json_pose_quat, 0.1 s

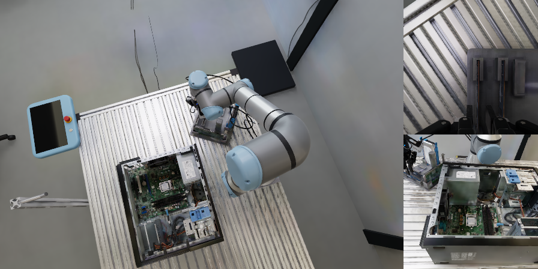R 187 -384 67, 0 0 -100, -82 57 0, 20. Camera 317 59 1254, -8 -25 -96, -95 31 0
{"arm": {"position": [0.187, -0.384, 0.067], "rotation": [0.000, 0.463, -0.886, -0.001], "gripper": 0.020}}

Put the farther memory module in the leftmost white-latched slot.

{"arm": {"position": [0.187, -0.383, 0.044], "rotation": [0.000, 0.464, -0.886, -0.002]}}
